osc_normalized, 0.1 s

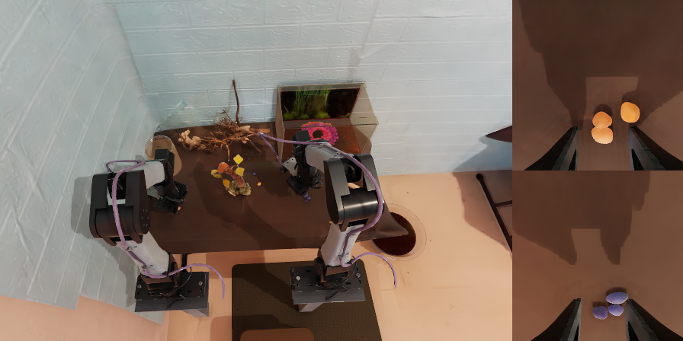R 290 -190 42, 3 0 -100, 57 -82 2, 29. L 260 242 17, 0 1 -100, 91 -41 0, 34. Camera -166 -25 930, 52 -1 -85, -5 -100 -2

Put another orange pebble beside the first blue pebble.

[-0.005, -0.012, -0.023, 0.008, 0.017, -0.026, 0.33, 0.000, 0.000, 0.000, 0.000, 0.000, 0.000, 0.24]
